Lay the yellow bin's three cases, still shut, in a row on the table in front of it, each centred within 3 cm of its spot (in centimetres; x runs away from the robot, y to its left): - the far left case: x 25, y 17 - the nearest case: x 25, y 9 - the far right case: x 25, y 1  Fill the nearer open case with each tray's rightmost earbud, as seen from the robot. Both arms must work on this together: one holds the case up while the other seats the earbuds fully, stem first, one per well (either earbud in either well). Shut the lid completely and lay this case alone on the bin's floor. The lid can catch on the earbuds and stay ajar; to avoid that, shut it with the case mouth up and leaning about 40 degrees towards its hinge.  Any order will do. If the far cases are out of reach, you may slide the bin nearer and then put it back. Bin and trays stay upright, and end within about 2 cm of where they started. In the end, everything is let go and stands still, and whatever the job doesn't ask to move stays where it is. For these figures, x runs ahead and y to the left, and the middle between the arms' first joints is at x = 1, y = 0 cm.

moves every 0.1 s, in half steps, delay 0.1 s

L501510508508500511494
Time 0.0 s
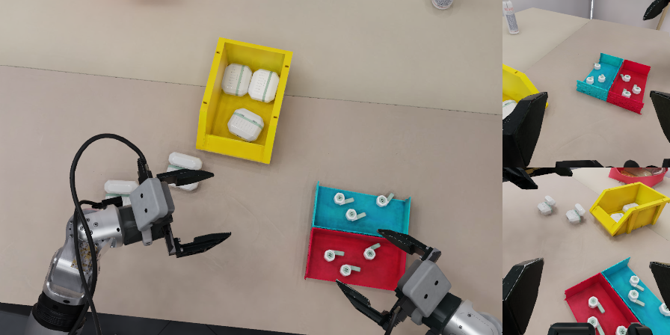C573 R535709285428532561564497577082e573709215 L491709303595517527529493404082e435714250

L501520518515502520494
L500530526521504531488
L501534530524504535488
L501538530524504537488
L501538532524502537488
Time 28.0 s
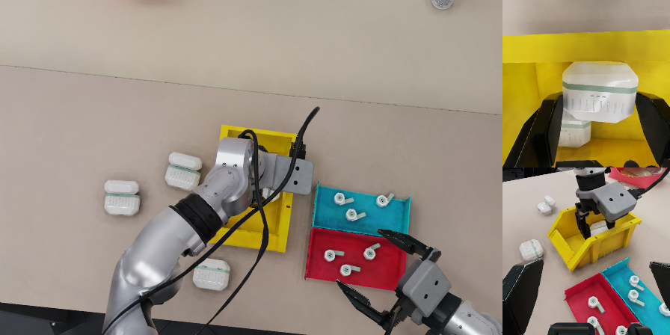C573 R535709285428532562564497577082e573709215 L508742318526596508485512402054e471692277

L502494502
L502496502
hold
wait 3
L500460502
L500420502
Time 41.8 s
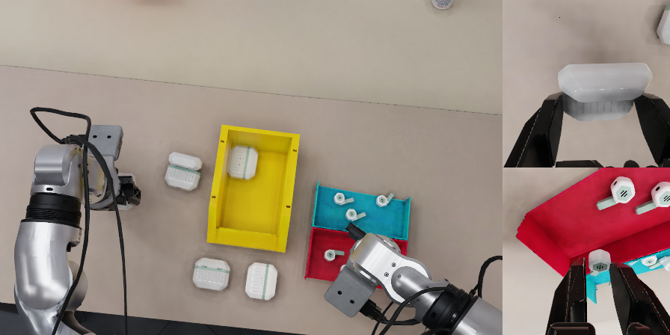C573 R546739289518596522421501561016e571684249 L449739312508599512600493495053e443684272

R494494503
R496494503
R496494503
R498496502
hold
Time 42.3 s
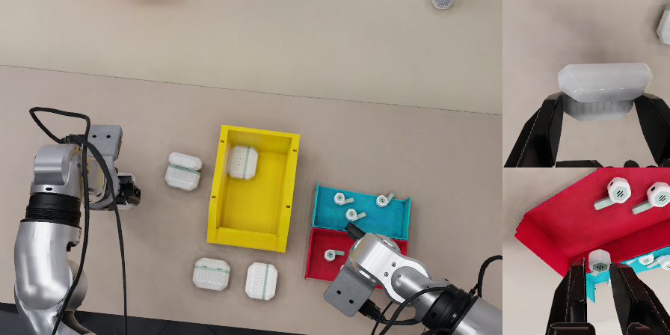C573 R546738289518596522421500561016e571684249 L449738313508599512600493495053e442684271

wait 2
R492492501497506509500 L513494494507508491500
R486482500495510517500 L525488490514514484500
R480476501492514524500 L545482487522522472500
R480472501490516528500 L559476489525528468500
R476472502490516530500 L561472489527530467500
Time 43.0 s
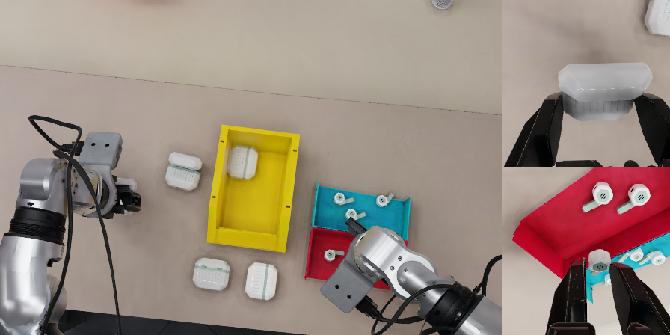C573 R543735289509598519425495566016e571683248 L451738310517597518598485487053e437684267

R476470500490518530500 L561468489529532467500
R474468500490518530500e500478500 L559468489529530467500
R474466502489518532500e500478500 L555468489530530469500
R476472500489518532500 L555468489530530469500
R477478497487518532500 L551468488530528469500e479512467
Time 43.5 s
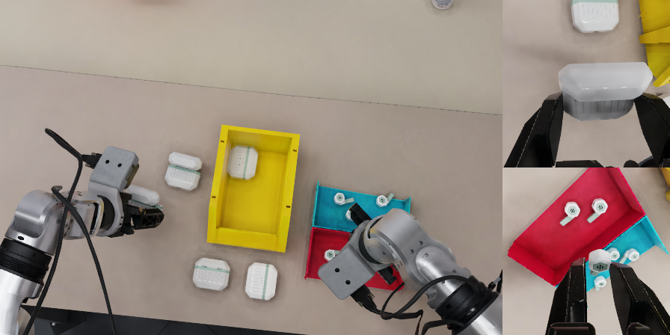C573 R537728290488599511438484576016e571680248 L464733306545584529586467461053e428685257

R476470500489518532500 L551466488530528469500e481514469
R474470502489520532500 L551460492531528467500
R476470502488520530500 L550454496536528468500
R476470502488520530500 L547460493534528468500
R476470502489520532500 L547462489532528469500
